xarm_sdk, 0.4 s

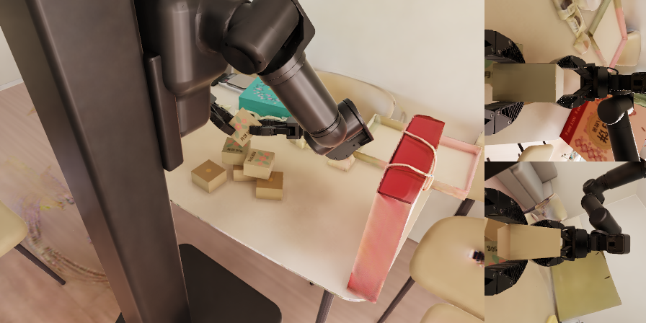R 305 -2 198, -44 89 -12, 87 39 -31, 53. L 273 59 184, 16 -82 -56, -87 -38 32, 51. Camera -519 -587 905, 61 47 -65, 61 -79 0
right.set_servo_cartesian([305.4, -2.4, 198.1, -112.0, -70.7, 47.1])
right.set_gripper_position(430)
left.set_servo_cartesian([273.2, 59.0, 184.4, 150.5, -50.2, -42.6])
left.set_gripper_position(411)

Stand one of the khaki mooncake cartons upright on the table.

right.set_servo_cartesian([323.4, -39.0, 202.2, -114.0, -70.7, 49.2])
right.set_gripper_position(509)
left.set_gripper_position(391)
